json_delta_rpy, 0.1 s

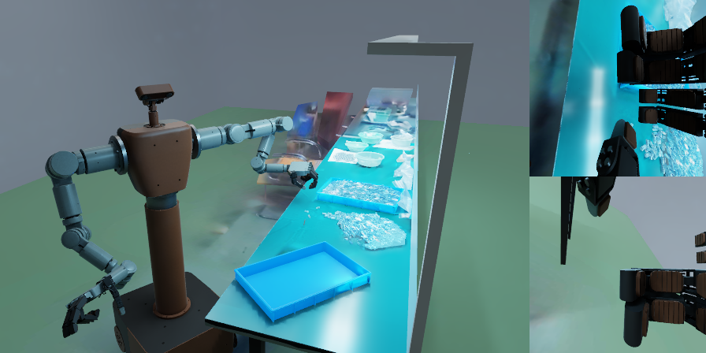R 473 -443 -15, 67 24 -70, -23 97 11, 145, tips -79 -43 124, -125 -204 92, -101 -217 86, -14 -82 62, 5 -92 53. L 253 705 90, 8 13 -99, 53 83 15, 21, tips -72 82 101, -70 110 106, -48 123 106, -12 83 61, 8 92 53. Base. Camera 1611 -704 863, -73 60 -34, 63 77 0

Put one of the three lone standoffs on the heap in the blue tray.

{"right": {"grip": 0.99}, "base": {"forward": 4.7, "left": -2.1, "turn_left": -0.3}}
